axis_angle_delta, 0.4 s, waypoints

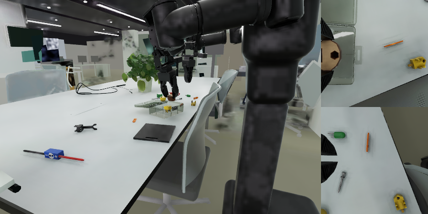R 395 -381 130, 1 0 -100, 35 94 0, 9. L 402 -47 89, -9 -25 -96, -94 34 0, 48. Camera 89 833 297, 38 -89 -28, -92 -39 -1

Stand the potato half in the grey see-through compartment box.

right position: 0.0 0.0 0.0; rotation: 0.06 -0.88 0.47 0.1; gripper: 1.0
left position: -0.3 -1.1 -0.3; rotation: 0.02 0.01 -1.00 0.6; gripper: 3.6
